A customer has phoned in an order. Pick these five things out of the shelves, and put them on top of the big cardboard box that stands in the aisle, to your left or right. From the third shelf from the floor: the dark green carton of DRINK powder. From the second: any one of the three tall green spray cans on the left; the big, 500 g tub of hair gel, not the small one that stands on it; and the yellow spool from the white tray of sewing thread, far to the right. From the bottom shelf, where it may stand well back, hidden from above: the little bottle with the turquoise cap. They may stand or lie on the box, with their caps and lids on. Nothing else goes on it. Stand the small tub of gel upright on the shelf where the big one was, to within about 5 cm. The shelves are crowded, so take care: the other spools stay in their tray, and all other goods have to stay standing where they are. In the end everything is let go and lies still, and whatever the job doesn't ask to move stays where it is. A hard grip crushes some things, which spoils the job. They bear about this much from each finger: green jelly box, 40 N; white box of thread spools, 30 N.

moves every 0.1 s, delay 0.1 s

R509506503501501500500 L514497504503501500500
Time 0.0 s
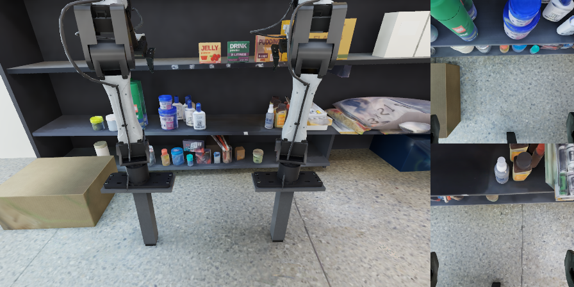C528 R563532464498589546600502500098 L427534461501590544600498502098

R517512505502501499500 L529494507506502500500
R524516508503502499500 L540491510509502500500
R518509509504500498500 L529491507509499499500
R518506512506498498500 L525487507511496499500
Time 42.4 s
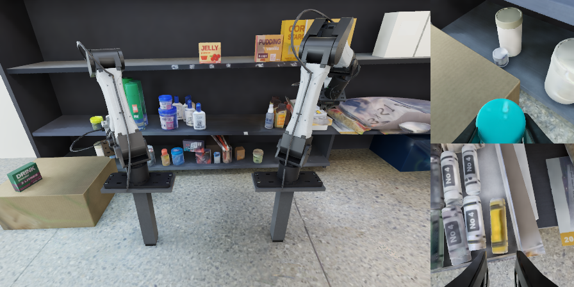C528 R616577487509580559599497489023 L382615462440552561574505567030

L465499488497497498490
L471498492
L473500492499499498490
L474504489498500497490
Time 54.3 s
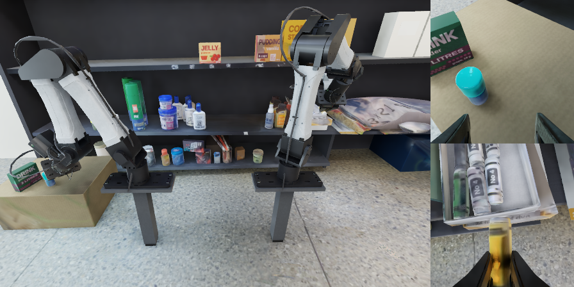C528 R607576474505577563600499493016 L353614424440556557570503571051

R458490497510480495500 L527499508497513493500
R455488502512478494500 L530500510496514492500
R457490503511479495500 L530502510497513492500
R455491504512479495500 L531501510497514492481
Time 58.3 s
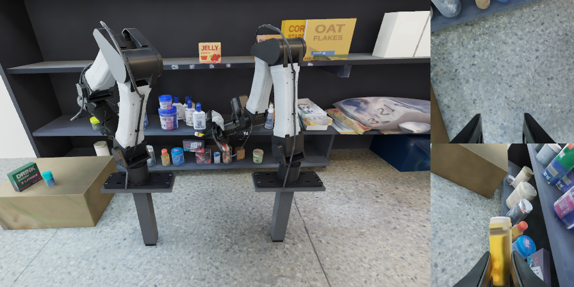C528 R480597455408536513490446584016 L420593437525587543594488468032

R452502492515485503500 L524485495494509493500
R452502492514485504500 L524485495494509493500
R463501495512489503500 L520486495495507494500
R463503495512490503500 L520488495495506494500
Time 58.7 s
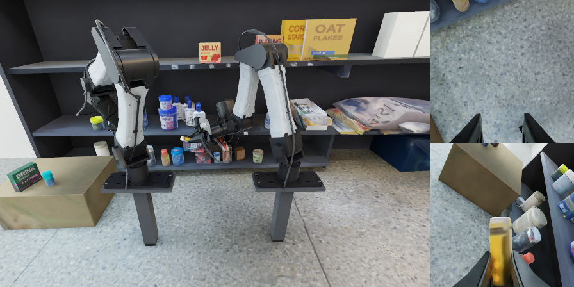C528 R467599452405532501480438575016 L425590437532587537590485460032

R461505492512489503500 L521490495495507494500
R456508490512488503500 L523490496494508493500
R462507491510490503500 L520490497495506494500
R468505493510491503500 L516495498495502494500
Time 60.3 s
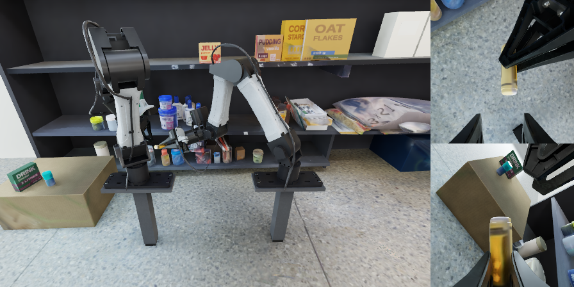C528 R443603447405527484469422555016 L434592439537588531585482450032

R494504495 L505502496496497495500
R494504495 L505502496496498495500
R494504495 L506502495495498495500
R495503496 L506502496496498495500
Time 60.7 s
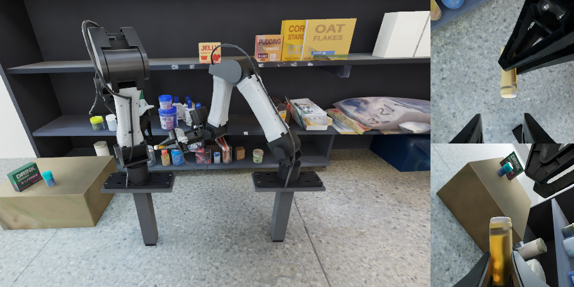C528 R443604446405526483469422554016 L434593439537588530585481451032

R497502497 L505500496497499496500
R499501499 L505500497498499497500
L505499497498500497500
L504499497
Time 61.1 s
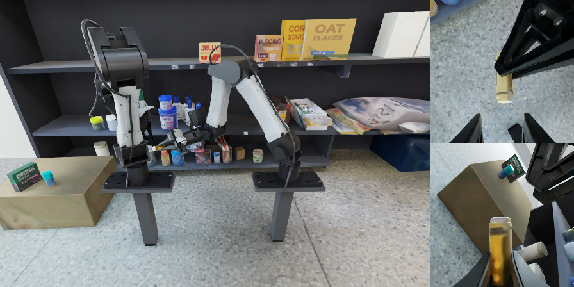C528 R442604445405526482468421553016 L434593438538588529585478453032

L503499498
L502499499
hold
hold
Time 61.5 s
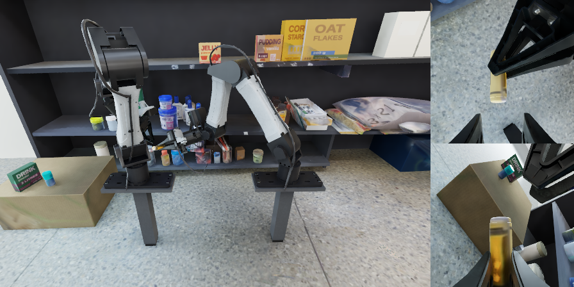C528 R442604445405526482468421553016 L435593438540587528585476453032

hold
hold
L501509503
L502516504
L501518505
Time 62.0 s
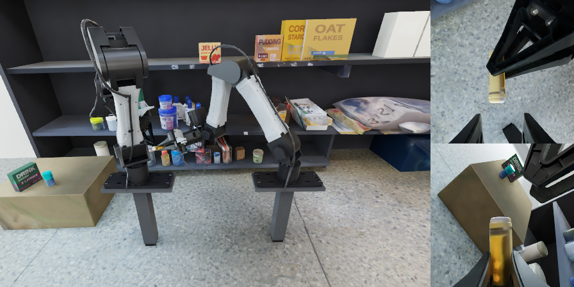C528 R442604445405527482468422553016 L436594437541587526584474452032

L500516508503499502500
L499513512504499503500
L499512512504499503500
L498509511504498503500
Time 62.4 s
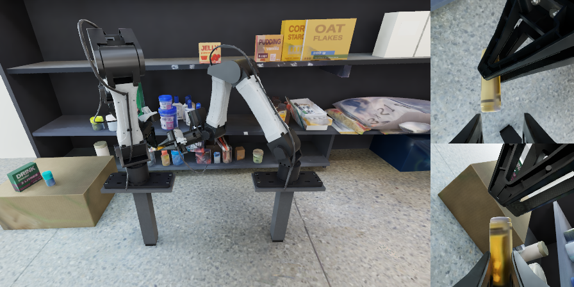C528 R442604445405527482468422554016 L438599438542587525583473451032

L497508510504498503500
L497508510504498503500
L498509510503498503500
L498510509503498502500
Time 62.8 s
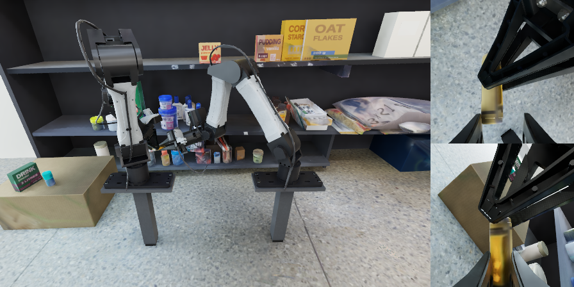C528 R442604445405527482468422554016 L439601439542587526584474452032

L498508509503498502500
L496506508503498503500
L496503508503499503500
L495502506503499503500
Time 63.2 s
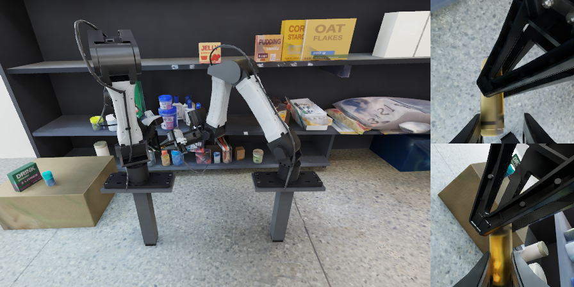C528 R442604445405527482468422554016 L440603439542587527584474452032

L495502505502499502500
L495502505502499502477
L496502504502499502477
L497502503501500502487
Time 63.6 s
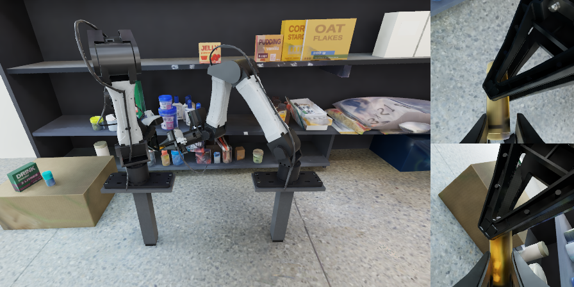C528 R442604445405527482468422554016 L439603440540587528585477452016

L500500501501500500494
L500500501501500500494
L500500500500500500494
hold
L500500500500500500504
L500500500500500500490
hold
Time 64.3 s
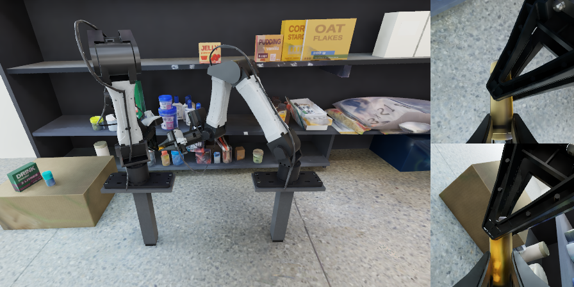C528 R442604445405527482468422554016 L439603440540587528585477452016

R500499501501500500517 L500500500500500500504
R500499500501500500517
R500499500501500500512
hold
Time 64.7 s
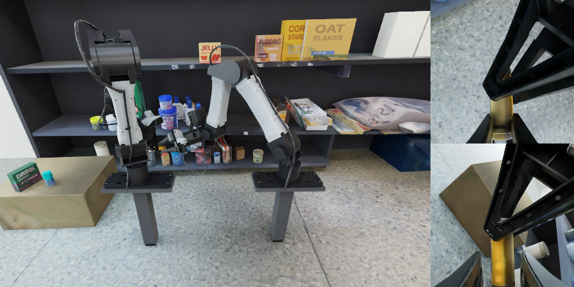C528 R442604445405527482468422554032 L438603441539587528585477452016

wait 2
R511496502500503499500 L493496490
R522493504499505499500 L487492480
R527489509497509498500 L476495480501493501500
R525481516495513500500 L471499484502487502490
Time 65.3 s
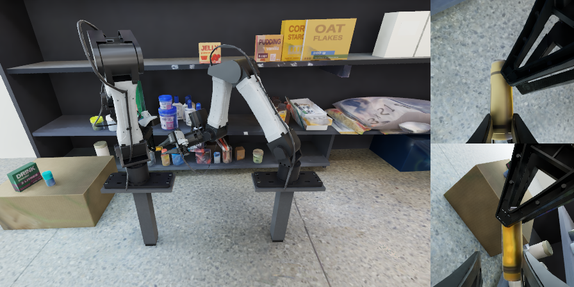C528 R446606443406529482466424556032 L433603438537588531588478457016

R515476523493518501500 L471506492502483503490
R508475524491520502500 L472509497501481503504
R504474524490521503500 L468509504502480506500
R502473526490522505500 L462508507503476508500
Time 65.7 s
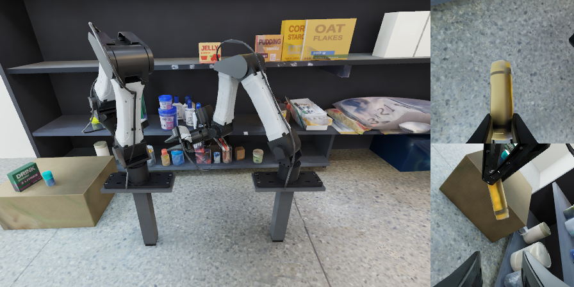C528 R449602449405530495474430566032 L425605436529588538595479475016

R502473526489523506500 L458509507502474508490
R501472525489523506500 L456509505501473508490
R501471524489523507540 L454508505501472509504
R500468522490523508540 L453508505501472510500
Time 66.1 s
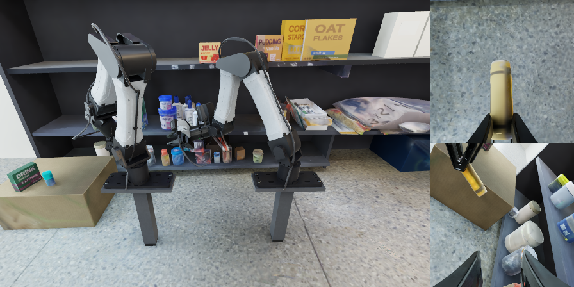C528 R449599454405530510488438578051 L415608436515588545599484500016

R501469522490523508535 L451508504501472510500
R502470522490523508515 L449508503501471510490
R503470523490523509508 L446507503502470510490
R504471523490523509500 L445507502503470511504
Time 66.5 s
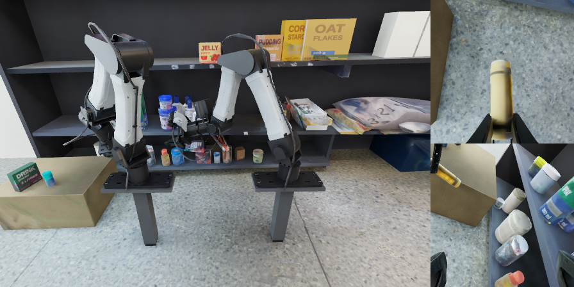C528 R448594460408528527508447584086 L403612437496589546595489529016

R504472524490524509500 L444506502503470512500
R504472524490524508500 L443506502504470512500
R504472524490524508500 L442504502505470513490
R504470525490524509500 L441503501505469513490
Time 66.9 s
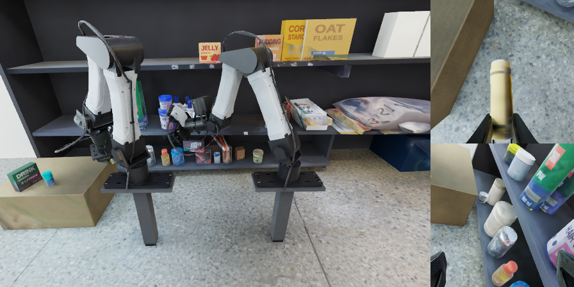C528 R448591463413529540524455586086 L393616436482588544586493550016

R503469526491524510500 L442501500505469513504
R504469526491525510500 L442499499506469514500
R504470525490525510500 L441496499506468514500
R505470524490524510500 L439494499506468515490
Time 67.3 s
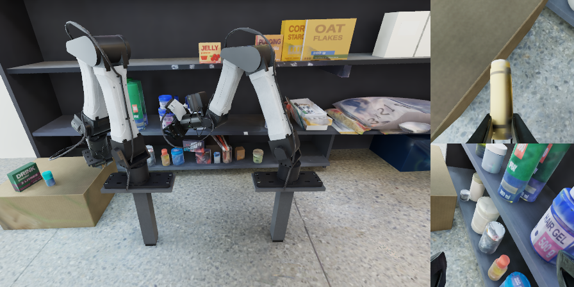C528 R448587468421530554543465583086 L382621435467586539571495570016

R506470524491524510500 L438492499506468516490
R507470523491524511500 L435489501507468517504
R507471522491524511500 L435490501507467518500
R508471521491524511500 L436493501507467519500
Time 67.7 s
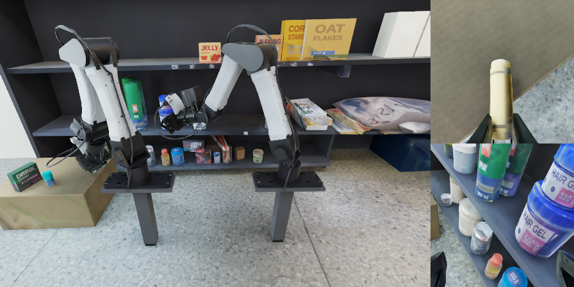C528 R448584473431533565560476576086 L372624434453583529550497587016

R509471520491525511500 L448506501506475517490
R509471519492524511500 L460513501505482515490
R509474515495519509500 L469507503504489513504
R509475517495519509500 L471497506504492513500
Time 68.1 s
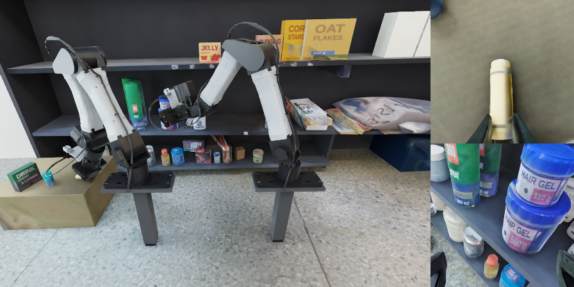C528 R448581478444536574576487564086 L364632433444580522533498594016

R508475521495521509500 L475496504502494511500
R503475523498518509500 L479497503501495509490
R501480522500514508500 L482497502500496507490
R502493518500510505500 L484498501500496506504
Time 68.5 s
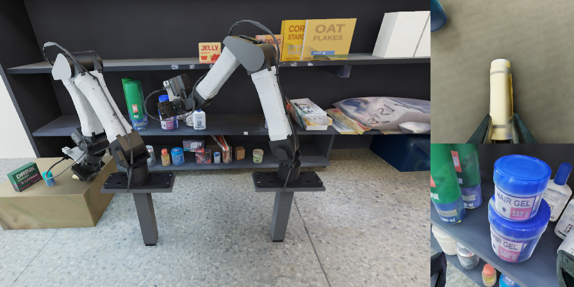C528 R447574483450534580583494555086 L362632433440577522532497595016

R503503516499507502500 L485499501500496506500
R503506516499506501500 L485499501500496505500
R503504517500506501500 L486500500499496505490
R502501517501506502500 L487500500499496504490
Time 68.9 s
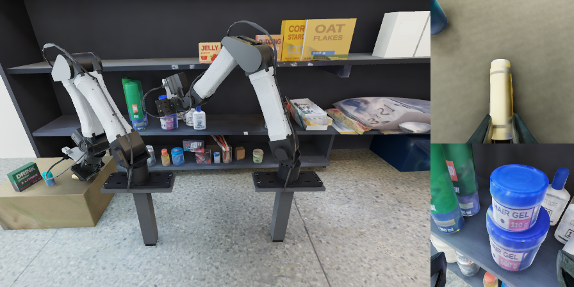C528 R445575484451535580584495554086 L362633434439576523532497595016

R502500519501506502500 L487501500499496504504
R505500517501506502500 L487501500499497504500
R507499516501506502500 L488500500499497504500
R508499513501506502500 L488500500498497503490
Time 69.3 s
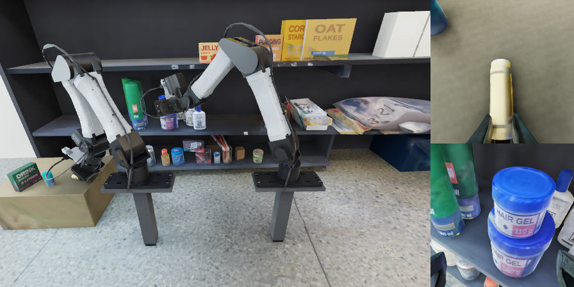C528 R444575486452535580585495553086 L361633434438575523531497595016

R507499512501506502500 L489500500498497503490
R507499512501506502500 L489501499498497503504
R507499512501506502500 L489501499498497503500
R507498510501505502500 L489501499498497503500
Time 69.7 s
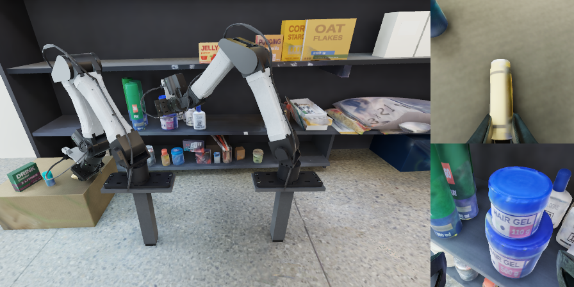C528 R444576487453534581586495551086 L361633434438575523531497595016

R505497507501503501500 L490501499498497503490
R502497503 L492501499498497502490
R499497501 L493501498498497502504
R498498500 L493501498498497502500
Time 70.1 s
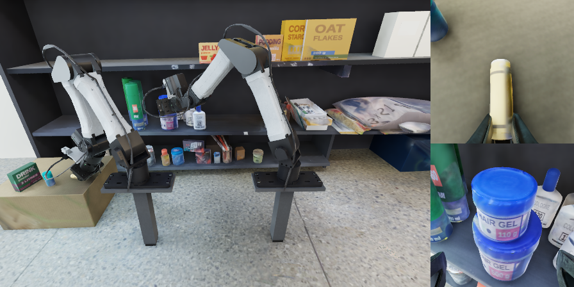C528 R446576489456534583587495549086 L360633434437575522531497595016

R498498500 L494501497498497502500
R498498500 L494501497499497502490
L494501497499498502490
L494501498499498502504
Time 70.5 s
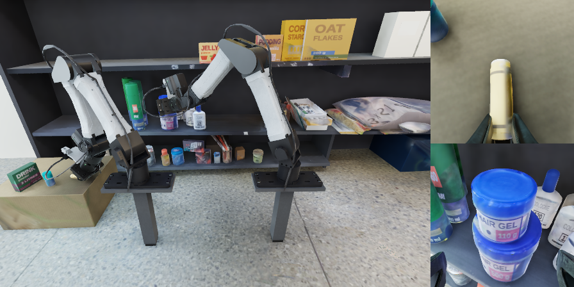C528 R446575489456534583587495548086 L360633434437574522531498595016

L495500499
L495500499
L495500499499499501490
R495499507501500502500 L495500499499499501514
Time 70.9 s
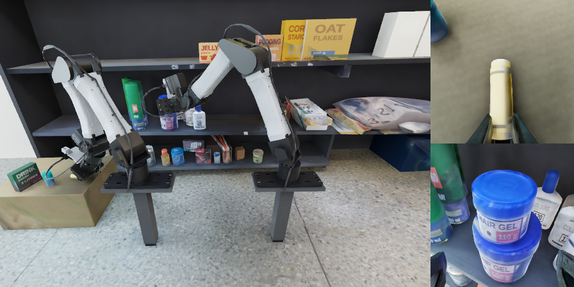C528 R446575489456534583587495548086 L360633434437574522531498595016

R491498516501501502500 L495500499499499501514
R489499522502502503500 L496501499499499501511
R490499523502502503500 L499502497
R493502520501502502500 L504493495499499501500
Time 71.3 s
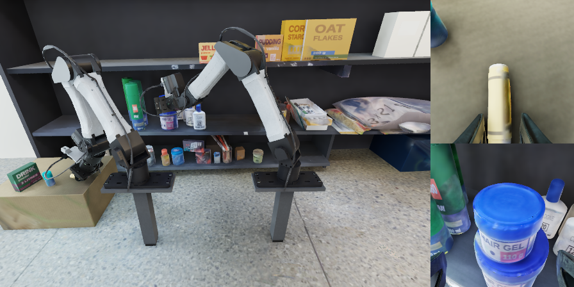C528 R442575495456530585588497547086 L359633435436574522531498595028

R494502517 L508485494500500502500
R497501511 L509484494
R498502509500501501500 L510479494501500503500
R498504508 L507477497502500505500
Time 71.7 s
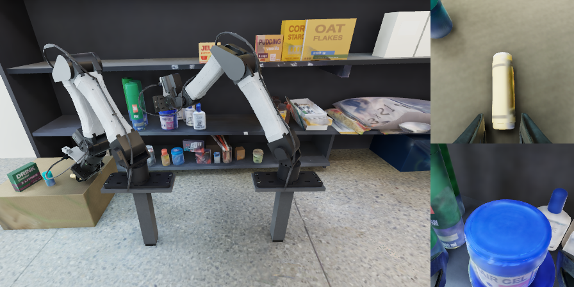C528 R439574499457528586589498546086 L362632432438575521530499595028

R498505508 L504474499503500506500
R499505508 L503476500503500506500
R500504506500501500500 L501478502503501506500
R499504506 L500483502502500505500
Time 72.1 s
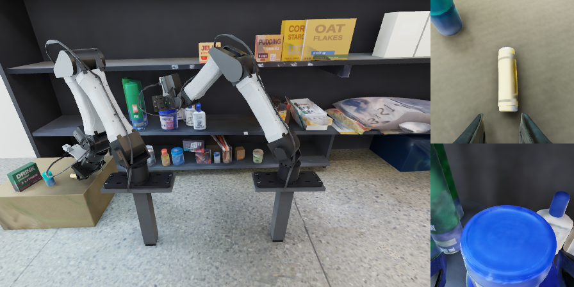C528 R438575502457527586589499545086 L364628431436574522530498595028

R499505507 L499486502502500504500
R498504509 L499486502502500504500
R498503509500501500500 L498486502502500504500
R500503507 L498486503503500504500
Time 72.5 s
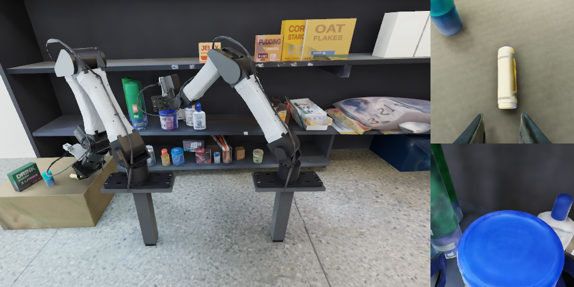C528 R437575504457526587590499544086 L364627431436573521530499595028

R501504503 L498489502502500504500
R502505502 L499494501
R502504501 L499496501
R502504502499500499465 L497496502
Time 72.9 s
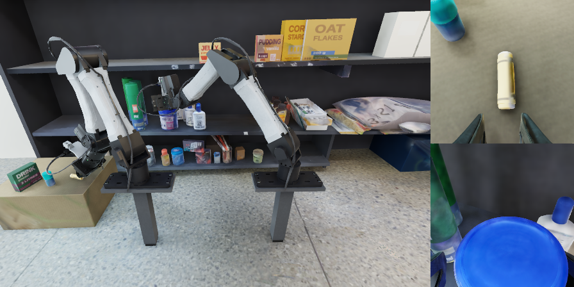C528 R437575504458526587590499544086 L364626431435572522530499595028

R502504501499500499465 L497495503
R502504501499500499481 L497497502
R501504499499500499494 L498498501
R501504499499500499493
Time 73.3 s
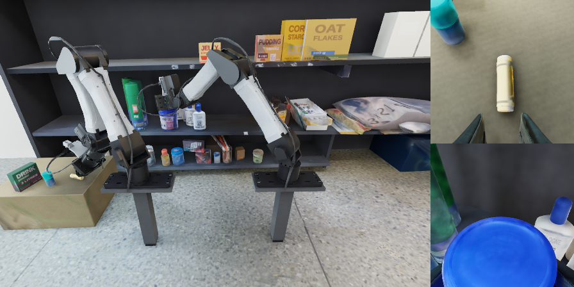C528 R437575505458526587590499544058 L364624432433571523531499595028

R500504499499500499493
R501504499499500499504
R501504499
R500504499
R501504499499500499490
R501504499
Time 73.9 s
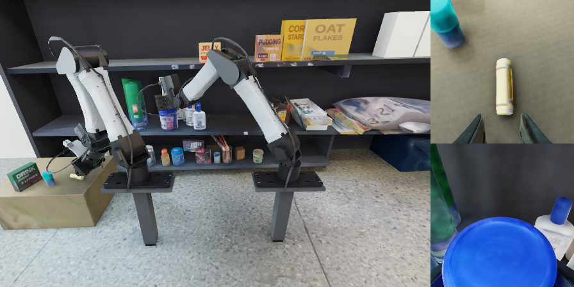C528 R437575505458526587590499544058 L363624432433571523531498595028

R501504499499500499504
R501504499
R501504499
R500504499
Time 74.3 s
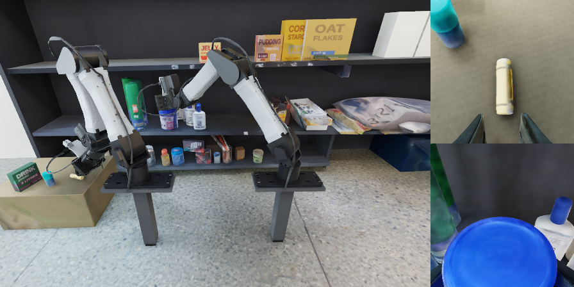C528 R437575505458526587590499544058 L363624432433571523531498595028

R500503499
R500503499
R501503500
R500503499
R500503499
R501503500
R501503500
R500503500
R500503500
R501503500
R501503500
R500503500
R500503500
R500503500
R501503500
R500503499
R500500500 L510494510500505499500
R500497499500500500500 L520487520501510500500
R501494499501500501500 L528481528501515500500
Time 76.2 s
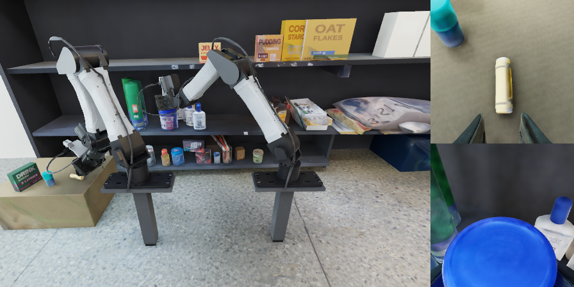C528 R437575505458526587590499544058 L366623434434571525534498594028

R501494499 L520484522501511500500
R502491496 L520487520501511499500
R504488492501499501500 L526490520500513499500
R505485489 L530488522501515499500
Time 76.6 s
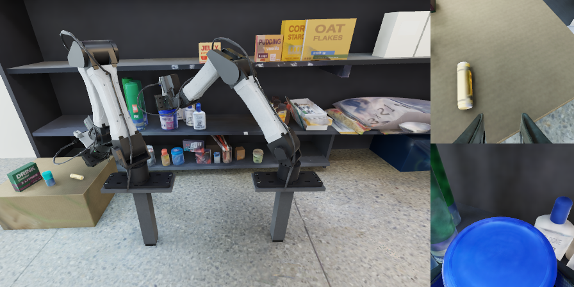C528 R437575505458526587590499544058 L372618442436569535545497589028

R510484479500498500500 L533485526502517501540
R514483470500497499500 L533485526503518502540
R514481469500497499500 L530488522502517502540
R520480469501500500500 L529488521503516502530
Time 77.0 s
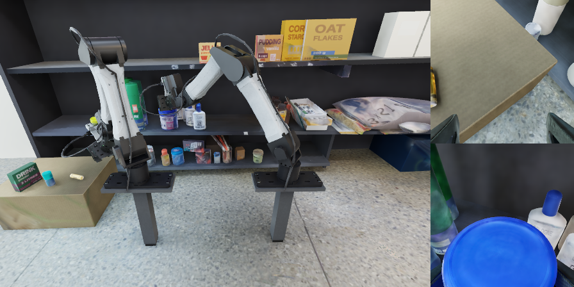C528 R442575500459529586590498544058 L383613450443566548560494580076

R526478470502503501500 L527485521504516503521
R535477469503506502500 L529483523504517503507
R540475473503509503500 L529482524505517504500
R542473476504511504500 L529482523505517504500
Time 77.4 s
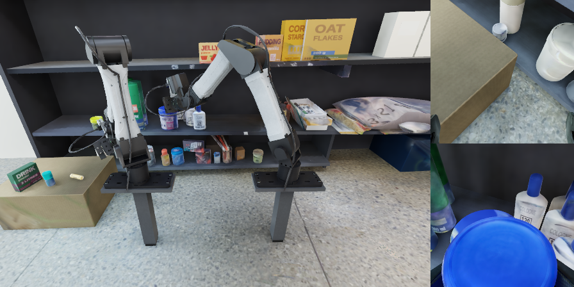C528 R452577492463535586591495541058 L391609457449562559572492569097

R542464480507512507500 L530484521504517503500
R527446487511510512500 L521486517503513503500
R524434489514510516500 L521485518503513503500
R526433488515510516500 L524486518503514503500
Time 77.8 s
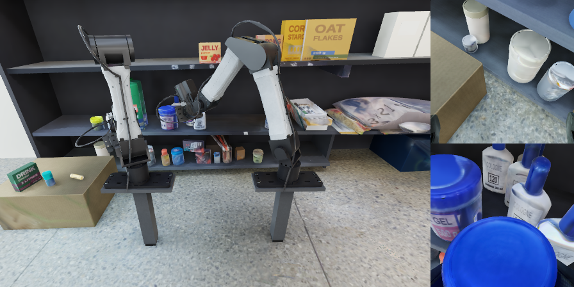C528 R466582486474541587594489533058 L398606462456559568581492559098

R534439484514512515500 L530484522503516503500
R525442488514510515500 L523486518503513503500
R511444495513507516500 L525485519503514503500
R501449498513504515500 L528481522504516504500
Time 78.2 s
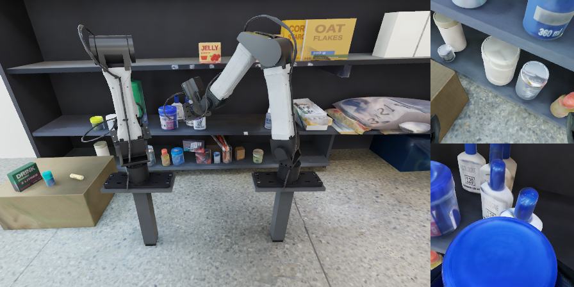C528 R475578482481539590596488525058 L407603467465557575588492547098

R497452499512503514500 L530479523505516504500
R497453499512502514500 L534475525507518505500
R496452499512502514500 L535474525509519505500
R495452499512501514500 L530475523509517505500
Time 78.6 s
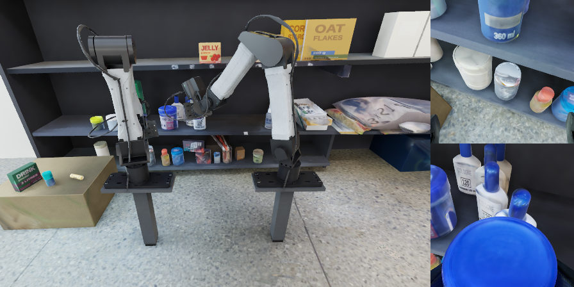C528 R476578482483538591596488524058 L417601471477554581595493532098

R495454501511501514500 L532471522512518505500
R495461503510501513500 L535466521515519506500
R496472503508501510500 L529467519514516505500
R496484503505500507500 L531468516515517505500
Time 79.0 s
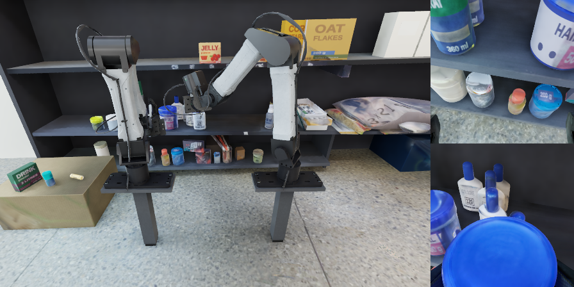C528 R475569482481530594598495522058 L428597475490548587599494515098

R497491501503500504500 L530471513515516505500
R498495501502499503500 L530474511514515505500
R498498500 L522482515510512504500
L513489518506508503500
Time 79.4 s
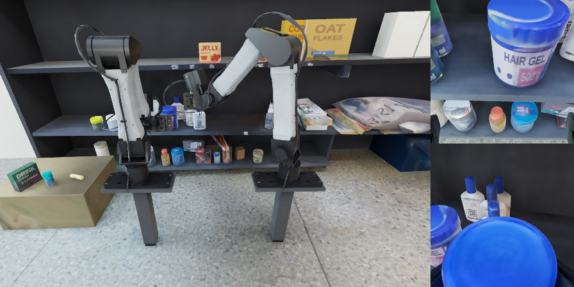C528 R475567482480526594598498521058 L435591478500539592600496501098

L508493521504505503500
L506488524506504502500
L506484524507504502500
L505485522507504502500
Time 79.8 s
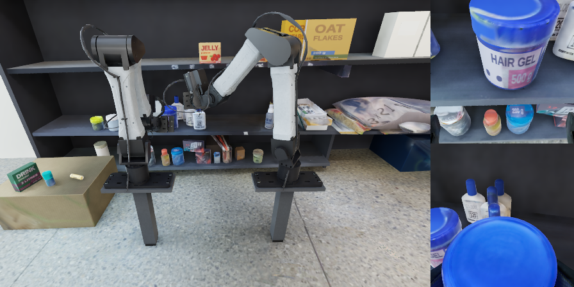C528 R475566482480526595598499521058 L436594481502541591600497500098

L505486521506504502500
L505487521506504502500
L506487520505504502500
L505487517505504502500
